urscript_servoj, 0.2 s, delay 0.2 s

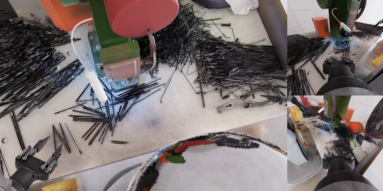R joints -126 45 82 119 21 -4 -60, 251 -359 107, 44 52 -73, 84 -53 13, 61. L joints 119 -65 -65 -134 -14 22 48, 253 243 82, 59 -48 -65, -63 -77 0, 42. Camera 89 37 943, 26 -7 -96, -26 -97 0
servoj([-2.2069, 0.7872, 1.4306, 2.0729, 0.3631, -0.0718, -1.0501]) # right
rq_move(105) # right
servoj([2.0743, -1.1309, -1.1333, -2.3314, -0.2370, 0.3876, 0.8373]) # left
rq_move(152) # left

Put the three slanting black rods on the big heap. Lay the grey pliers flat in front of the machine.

servoj([-2.2508, 0.6043, 1.4857, 2.0517, 0.2910, -0.0855, -1.1885]) # right
rq_move(108) # right
servoj([2.0740, -1.0567, -1.0748, -2.3269, -0.1912, 0.3553, 0.8712]) # left
rq_move(155) # left
